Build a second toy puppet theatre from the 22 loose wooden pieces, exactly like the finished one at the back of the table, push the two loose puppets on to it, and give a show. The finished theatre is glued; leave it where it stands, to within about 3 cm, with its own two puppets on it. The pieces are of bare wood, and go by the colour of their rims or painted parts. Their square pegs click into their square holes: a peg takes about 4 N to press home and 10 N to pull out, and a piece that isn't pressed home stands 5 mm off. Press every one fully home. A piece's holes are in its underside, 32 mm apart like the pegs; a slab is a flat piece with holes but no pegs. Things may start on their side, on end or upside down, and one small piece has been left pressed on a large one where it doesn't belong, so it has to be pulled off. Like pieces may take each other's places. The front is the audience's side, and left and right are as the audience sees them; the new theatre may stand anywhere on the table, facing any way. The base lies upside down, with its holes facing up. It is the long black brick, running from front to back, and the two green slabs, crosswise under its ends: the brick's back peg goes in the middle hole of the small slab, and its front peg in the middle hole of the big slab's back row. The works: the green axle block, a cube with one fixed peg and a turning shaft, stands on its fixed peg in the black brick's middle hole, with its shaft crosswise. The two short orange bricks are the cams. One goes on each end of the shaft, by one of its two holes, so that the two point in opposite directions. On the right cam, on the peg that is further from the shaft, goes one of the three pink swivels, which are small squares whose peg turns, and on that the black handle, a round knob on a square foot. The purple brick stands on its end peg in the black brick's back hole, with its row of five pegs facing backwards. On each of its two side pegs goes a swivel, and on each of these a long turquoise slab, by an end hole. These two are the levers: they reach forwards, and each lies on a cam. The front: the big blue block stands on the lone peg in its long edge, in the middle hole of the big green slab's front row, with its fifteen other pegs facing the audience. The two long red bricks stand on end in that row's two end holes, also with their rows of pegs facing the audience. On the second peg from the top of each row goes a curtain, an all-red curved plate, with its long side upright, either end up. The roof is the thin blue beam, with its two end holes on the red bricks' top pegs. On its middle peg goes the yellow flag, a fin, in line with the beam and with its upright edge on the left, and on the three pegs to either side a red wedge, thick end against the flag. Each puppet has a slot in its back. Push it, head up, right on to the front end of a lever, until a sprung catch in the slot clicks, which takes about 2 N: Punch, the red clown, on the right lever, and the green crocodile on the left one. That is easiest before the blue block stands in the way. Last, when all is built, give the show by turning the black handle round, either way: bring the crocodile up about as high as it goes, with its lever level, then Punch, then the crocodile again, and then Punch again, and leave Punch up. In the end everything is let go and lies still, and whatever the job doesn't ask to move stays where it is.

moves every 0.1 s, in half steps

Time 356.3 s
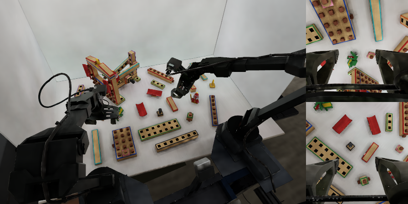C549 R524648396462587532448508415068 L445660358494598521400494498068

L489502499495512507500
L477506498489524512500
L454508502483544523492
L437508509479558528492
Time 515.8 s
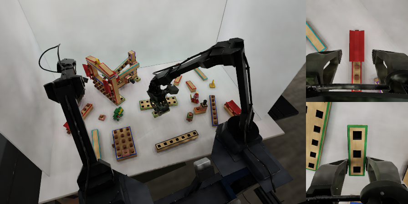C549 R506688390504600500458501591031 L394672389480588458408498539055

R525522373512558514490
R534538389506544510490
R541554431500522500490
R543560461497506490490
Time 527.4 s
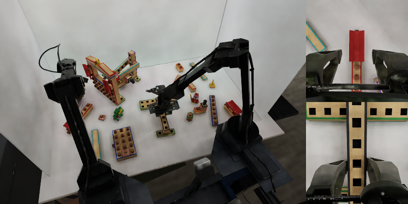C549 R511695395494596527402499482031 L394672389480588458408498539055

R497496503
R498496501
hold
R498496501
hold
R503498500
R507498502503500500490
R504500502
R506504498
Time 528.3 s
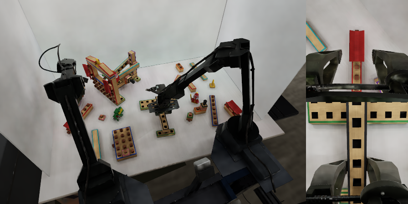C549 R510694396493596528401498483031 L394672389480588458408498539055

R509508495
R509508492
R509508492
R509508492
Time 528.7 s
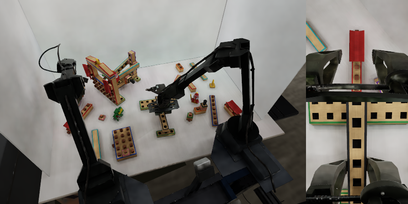C549 R510694396492595529401497483031 L394672389480588458408498539055

R510508494
R510508494
R508508493
R505506496
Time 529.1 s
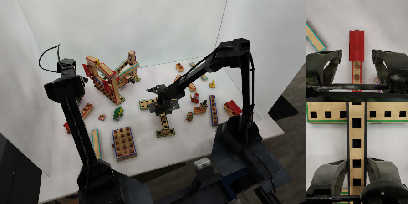C549 R511694396493596528401498483031 L394672389480588458408498539055

R503504497
R503504497
R503504497
R502504499
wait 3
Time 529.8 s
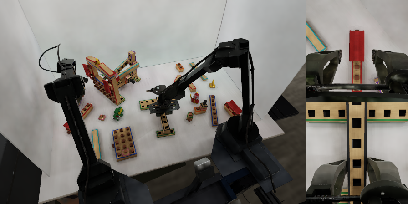C549 R512695396494596528401498483031 L394672389480588458408498539055

hold
R500502503499500498490
R500506503
R498504501
R496502501
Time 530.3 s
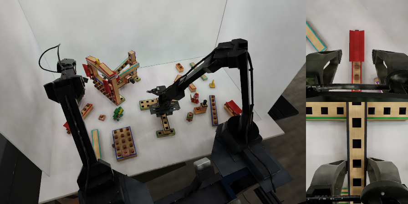C549 R512696395495596527402500483031 L394672389480588458408498539055

R493500501503500500490
R493498501
R494498502
R493500501503498500490
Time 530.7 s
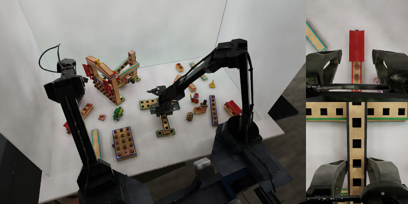C549 R512696396495596528401500483031 L394672389480588458408498539055

R494500500
R494502500503498503490
R494500500
R497502500
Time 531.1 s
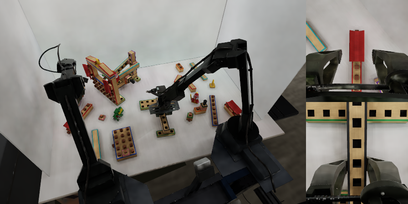C549 R511696396494595530402499483031 L394672389480588458408498539055

R503500503
R504500505499500498490
R504502505
R504502505
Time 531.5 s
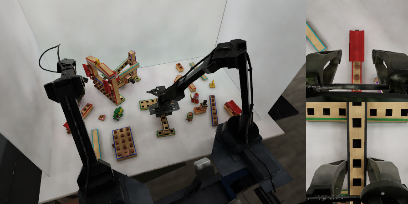C549 R511696396494595529402499482031 L394672389480588458408498539055

R501502504
R501502504497502500490
R503502503
R504502505
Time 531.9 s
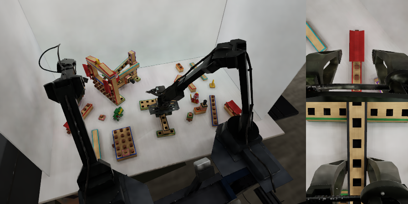C549 R511696396494596528402499482031 L394672389480588458408498539055

R504502505
R504502505497502500490
R504504505
R500500500500500500490
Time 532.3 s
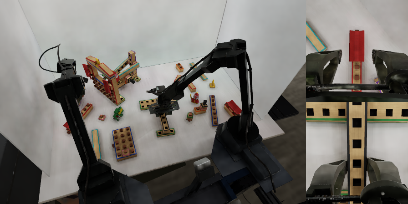C549 R511696396494596528402499482031 L394672389480588458408498539055

R500500500
hold
hold
hold
R502500496500504500490
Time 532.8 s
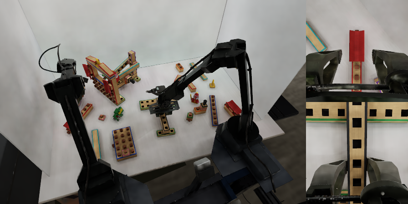C549 R511697396494596528402499483031 L394672389480588458408498539055

R506500495500508500490
R506500489499502498490
R501500483
R501500486500492497490
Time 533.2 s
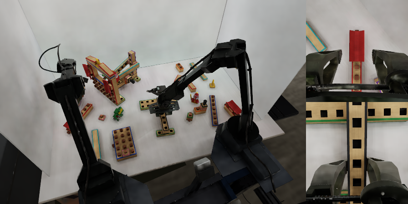C549 R512697396495596528401499485031 L394672389480588458408498539055

R498500489500488497490
R498500494499490498490
R498500501499492498490
R500500506
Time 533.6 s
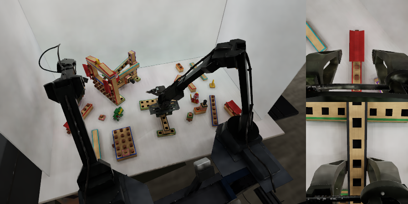C549 R512697396495596527402500481031 L394672389480588458408498539055

R497500508500500500490
R500500506500504500490
R501500504501508502490
R502498499501508502490
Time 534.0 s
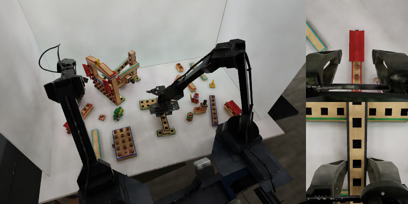C549 R512697396495596527402500482031 L394672389480588458408498539055

R502498493
R501498489500500500490
R500498487500496500490
R498500489500492500490
